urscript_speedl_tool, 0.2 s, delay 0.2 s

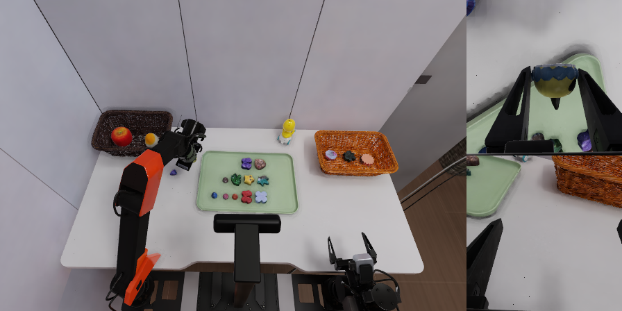R 353 775 232, -5 6 100, 98 -19 6, 94. L -147 827 550, 0 91 41, 41 -38 83, 39. Camera 900, 1 83 56, 100 -2 0

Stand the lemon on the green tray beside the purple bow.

speedl(in_tool([0.000, 0.000, 0.000, 0.00, 0.00, 0.00]), a=5) # right
rq_move(0) # right
speedl(in_tool([-0.111, 0.043, 0.031, 0.09, -0.43, -0.56]), a=5) # left
rq_move(255) # left
